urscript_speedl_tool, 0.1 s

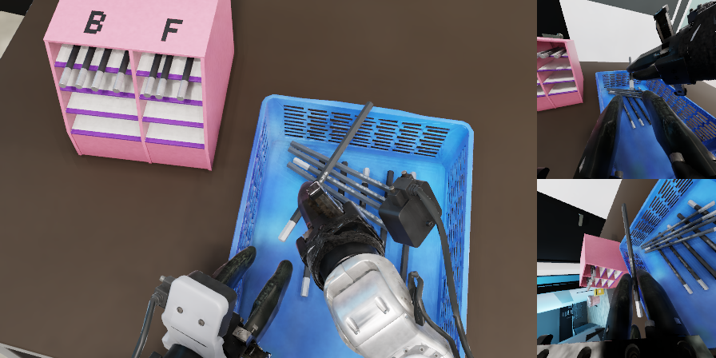R 45 579 274, -20 56 81, 59 72 -35, 6. L -5 583 207, 52 15 84, 85 -18 -50, 24. Camera 730, 0 89 45, 100 0 0

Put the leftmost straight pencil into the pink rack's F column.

speedl(in_tool([0.003, 0.003, 0.001, 0.00, 0.00, 0.00]), a=5) # right
rq_move(255) # right
speedl(in_tool([0.000, 0.000, 0.000, 0.00, 0.00, 0.00]), a=5) # left
rq_move(169) # left
